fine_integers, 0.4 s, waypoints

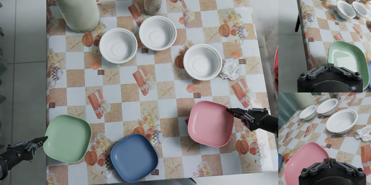R 321 -302 74, 46 63 -63, 48 -77 -42, 3. L 272 296 91, 46 -49 -74, -22 -87 44, 2. Camera 156 7 1062, 24 -2 -97, -7 -100 0
32137,-30191,7439,-23564,-4369,-8355,294,27203,29598,9148,25390,-1370,7045,166

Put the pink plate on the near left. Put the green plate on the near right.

32029,-13320,7980,-22428,-7526,-6986,0,41109,33419,10561,25407,-1512,7150,0
